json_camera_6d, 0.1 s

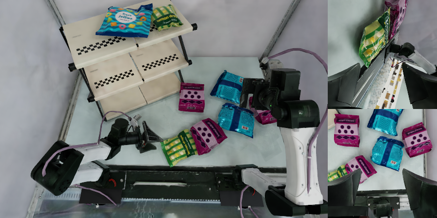R 327 -39 723, 5 -33 94, 100 3 -4, 83. L -34 158 916, 90 -2 44, 36 -55 -75, 83. Camera 950, -2 -51 -86
{"right": {"position": [0.327, -0.039, 0.723], "rotation": [0.015, -0.943, -0.333, 0.999, 0.030, -0.042], "gripper": 0.083}, "left": {"position": [-0.034, 0.158, 0.916], "rotation": [-0.257, -0.832, 0.491, 0.358, -0.554, -0.752], "gripper": 0.083}}

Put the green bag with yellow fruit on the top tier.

{"right": {"position": [0.327, -0.039, 0.723], "rotation": [0.014, -0.943, -0.332, 0.999, 0.030, -0.042], "gripper": 0.084}, "left": {"position": [-0.033, 0.173, 0.912], "rotation": [-0.209, -0.835, 0.510, 0.350, -0.551, -0.758], "gripper": 0.084}}
